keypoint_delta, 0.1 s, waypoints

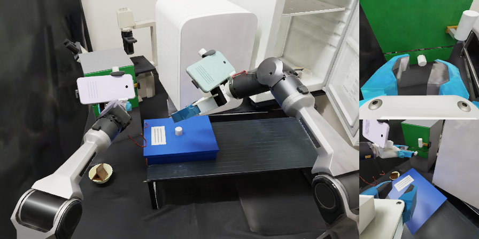R 7 444 610, -64 59 48, 61 1 79, 52. L -239 521 764, -22 41 89, 97 0 24, 42. Camera 744, 0 61 79, 100 1 0

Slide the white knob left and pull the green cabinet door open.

R500500500498501497503500504 L532465490494505499495505495
